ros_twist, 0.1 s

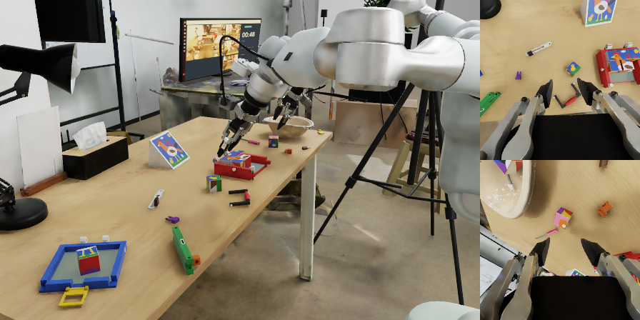R 620 -289 104, 48 -5 -88, -54 77 -34, 63. L 590 199 142, 52 -6 -85, -4 -100 5, 46. Camera 121 1120 484, 40 -86 -33, -91 -42 0

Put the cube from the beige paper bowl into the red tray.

right_twist: {linear: {x: -0.025, y: -0.086, z: -0.028}, angular: {x: -0.09, y: 0.49, z: 0.38}}
right_gripper: {position: 0.064}
left_twist: {linear: {x: 0.000, y: 0.000, z: 0.000}, angular: {x: 0.00, y: 0.00, z: 0.00}}
left_gripper: {position: 0.047}
